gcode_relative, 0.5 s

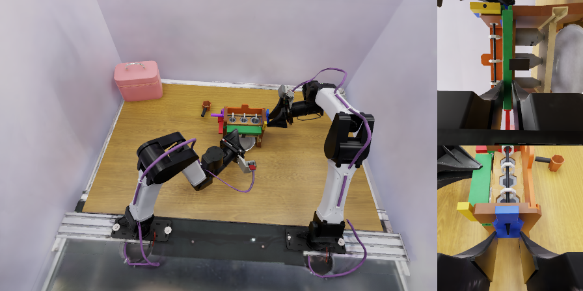R 428 -147 127, -2 94 -34, 100 2 0, 34. L 358 -17 118, 79 -62 0, -1 -1 -100, 12. Camera -171 36 843, 54 2 -84, 6 -100 2

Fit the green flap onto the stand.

T1 G91 G1 X0.8 Y-0.3 Z-0.7 A0.1 B0.1 C-0.1 S0.0
T2 G91 G1 X0.6 Y-1.4 Z1.2 A0.1 B2.8 C-0.5 S0.0
